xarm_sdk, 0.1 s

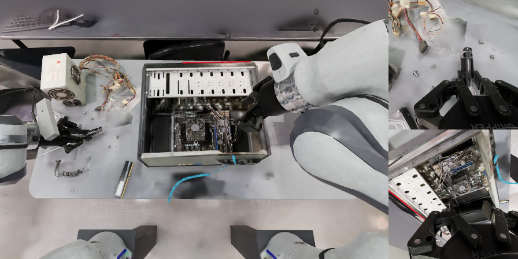R 396 -112 293, 15 34 -93, -92 39 0, 61. L 409 426 33, 27 -55 -79, -89 -46 2, 28. Camera 169 20 797, 33 -1 -94, 1 -100 1
right.set_servo_cartesian([396.3, -112.2, 293.5, -179.7, 22.1, -113.1])
right.set_gripper_position(583)
left.set_servo_cartesian([409.0, 425.6, 32.7, 178.6, -37.6, -61.9])
left.set_gripper_position(268)

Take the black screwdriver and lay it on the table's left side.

right.set_servo_cartesian([396.4, -112.2, 293.5, -179.7, 22.1, -113.1])
right.set_gripper_position(582)
left.set_servo_cartesian([412.2, 426.7, 21.8, 179.5, -38.2, -62.1])
left.set_gripper_position(0)
